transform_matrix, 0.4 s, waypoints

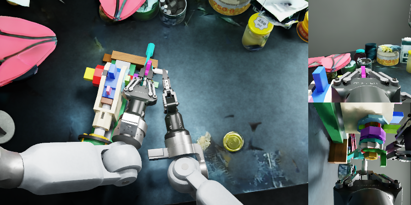R 537 -103 106, 100 -4 6, -6 4 100, 14. L 548 -62 164, 87 -44 -23, -46 -89 -6, 10. Camera 91 33 1278, 30 -7 -95, -23 -97 0
right matrix: 0.046 -0.058 0.997 0.537 0.998 0.036 -0.044 -0.103 -0.033 0.998 0.060 0.106; gripper: 0.014
left matrix: 0.180 -0.461 0.869 0.548 -0.160 -0.885 -0.437 -0.062 0.971 -0.060 -0.233 0.164; gripper: 0.010

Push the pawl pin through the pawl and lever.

right matrix: 0.025 -0.015 1.000 0.538 0.999 0.023 -0.025 -0.095 -0.022 1.000 0.016 0.105; gripper: 0.000
left matrix: 0.180 -0.462 0.868 0.549 -0.159 -0.885 -0.438 -0.062 0.971 -0.060 -0.232 0.164; gripper: 0.000
